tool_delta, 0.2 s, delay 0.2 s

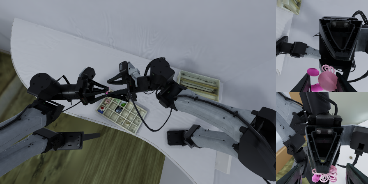R -67 434 145, -99 10 -12, -9 24 97, 54. L -89 454 138, 100 1 4, 0 -96 27, 30. Camera 668, 7 95 29, 100 -7 0

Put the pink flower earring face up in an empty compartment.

R487501509500495503495 L500500500500500500496
